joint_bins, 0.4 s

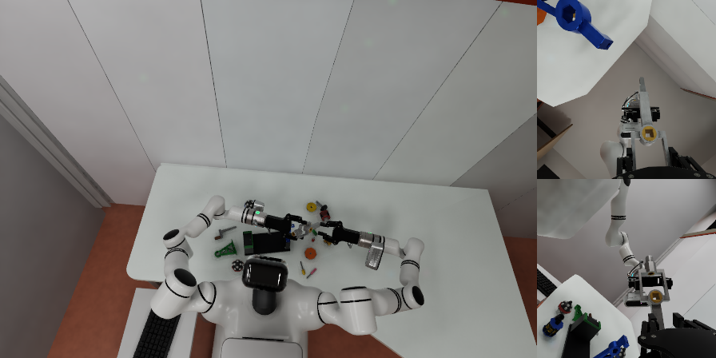R joints 14 81 82 46 144 -100 22, 305 -190 298, 19 98 -4, 69 -11 72, 30. L joints -47 -105 -58 -52 -150 71 156, 286 -109 324, -19 -98 3, 68 -11 72, 52. Camera -161 6 1423, 51 2 -86, 8 -100 3

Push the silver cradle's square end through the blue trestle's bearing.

128 128 128 128 128 128 128 124 128 129 128 126 128 127 128 46
